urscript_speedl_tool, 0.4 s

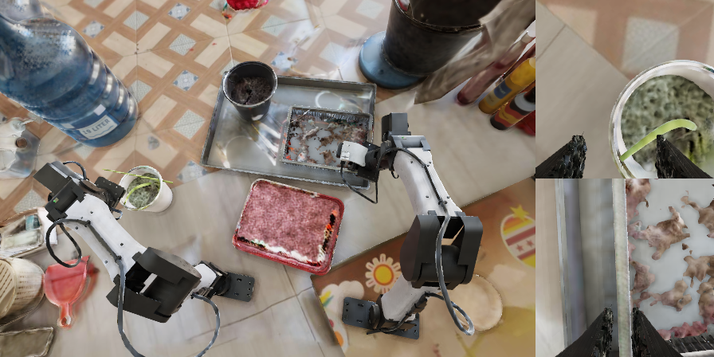R 188 808 323, -40 89 21, 26 -11 96, 15. L -490 705 206, -32 91 27, 46 -10 88, 44. Camera 891, -8 94 34, 100 9 0

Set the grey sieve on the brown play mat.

speedl(in_tool([0.094, -0.011, 0.050, -0.03, 0.01, -0.11]), a=5) # right
rq_move(137) # right
speedl(in_tool([0.000, 0.000, 0.000, 0.00, 0.00, 0.00]), a=5) # left
rq_move(137) # left
